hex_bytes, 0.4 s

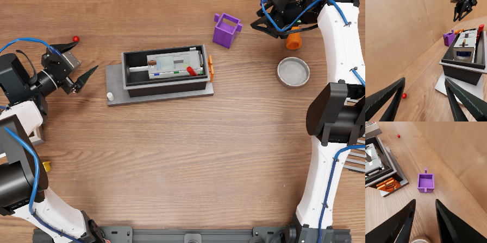R 207 745 528, -63 71 31, 45 0 89, 38. L -245 758 421, 66 22 72, 63 36 -69, 74. Camera 895, 1 95 31, 100 -1 0

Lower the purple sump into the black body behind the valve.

7FD8058048077F980697C7DA8077FB80E80B7EA34E
